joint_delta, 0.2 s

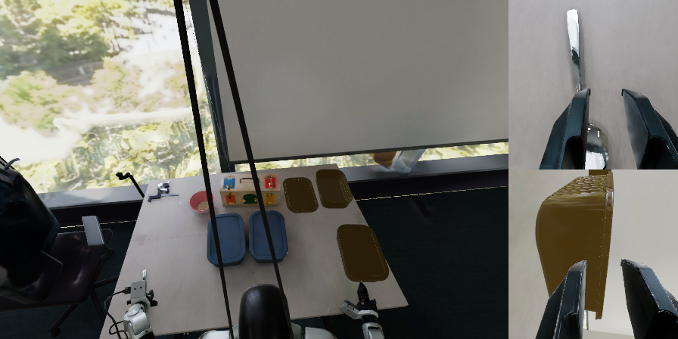R joints 38 -51 -16 5 -37 -17 -31, 195 -380 66, 98 -13 -12, 12 -1 99, 24. L joints 15 58 45 7 -30 50 -33, 200 463 47, 67 22 -71, 21 -97 -10, 24. Camera -65 19 1007, 70 0 -72, -2 -100 -2

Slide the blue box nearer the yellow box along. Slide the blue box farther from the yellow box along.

R509521514422473543522501 L555429500373534411533501
